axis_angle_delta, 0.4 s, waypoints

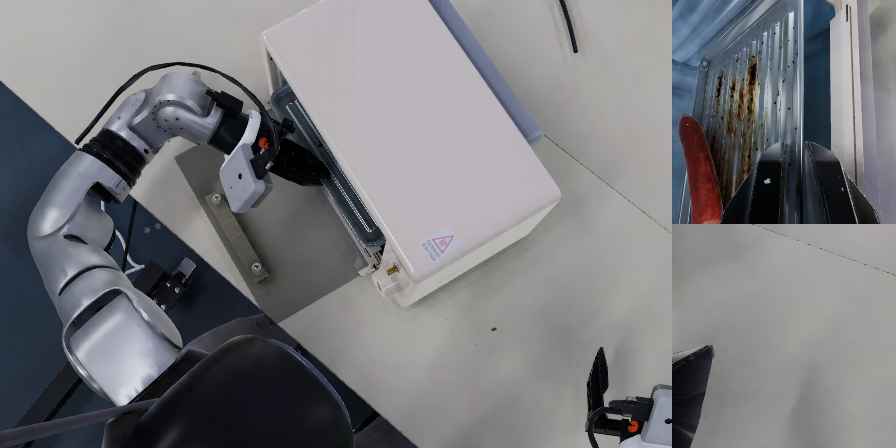R 345 -223 77, 77 53 -36, 58 -82 3, 82. L 261 166 85, 36 -81 -45, -62 15 -77, 7. Camera 69 -39 919, 19 18 -97, 69 -73 0

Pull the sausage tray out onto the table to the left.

right position: 0.0 0.0 0.0
left position: -1.7 0.5 0.0; rotation: 0.49 -0.81 0.32 1.0; gripper: 0.0
